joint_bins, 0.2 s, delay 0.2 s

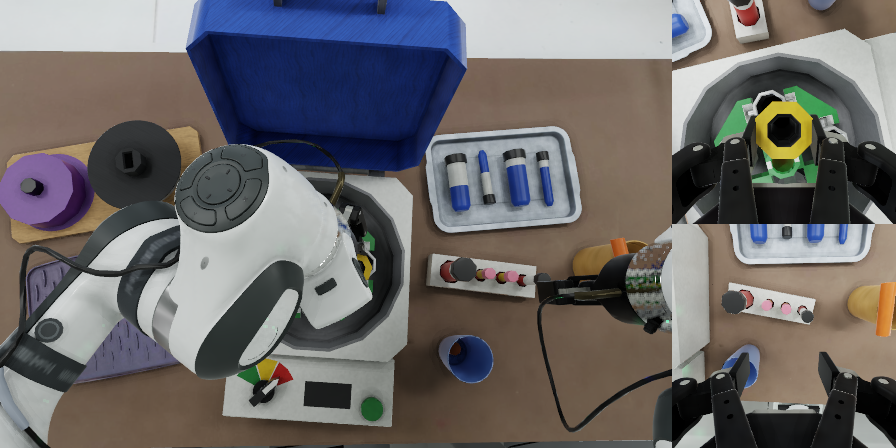R joints 55 -25 -38 -122 -16 101 21, 448 -319 271, 0 0 -100, 7 -100 0, 67. L joints -27 10 -14 -96 -18 111 76, 478 -29 241, -11 -33 -94, -95 30 1, 43. Camera 444 9 851, 16 -2 -99, 0 -100 2

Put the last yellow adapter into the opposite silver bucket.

128 128 128 128 128 128 128 193 128 129 128 127 128 130 128 8
